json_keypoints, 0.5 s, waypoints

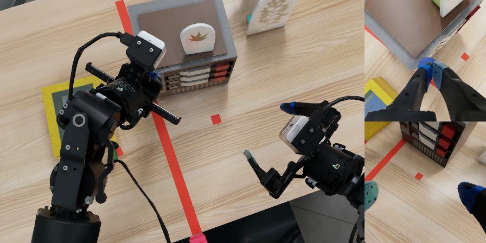R 212 -180 164, 73 39 -56, 51 -86 7, 92. L 357 -34 180, 39 -52 -76, -79 -61 1, 0. Camera 137 -2 817, 21 -8 -98, -35 -94 0
{"right": {"points": [123.7, -226.7, 230.7, 183.5, -131.6, 160.4, 240.3, -228.3, 167.8]}, "left": {"points": [309.9, 28.2, 271.1, 348.7, -40.5, 180.2, 364.6, -28.3, 179.9]}}

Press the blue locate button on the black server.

{"left": {"points": [312.9, 30.2, 255.5, 351.9, -37.0, 163.5, 367.6, -24.6, 163.3]}}
